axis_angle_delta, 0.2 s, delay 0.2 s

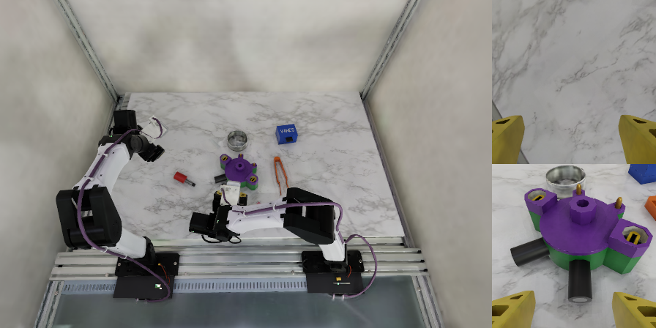R 214 29 83, 87 -12 -48, -13 -99 0, 54. L 390 320 139, 58 -6 -81, -60 -71 -37, 65. Camera -171 -4 943, 51 -2 -86, -1 -100 1

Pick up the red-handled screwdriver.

right position: 0.0 -0.3 -1.8; rotation: -0.32 -0.93 -0.16 2.7; gripper: 5.4
left position: -2.2 -1.6 -0.4; rotation: -0.06 0.51 -0.86 22.4; gripper: 6.3
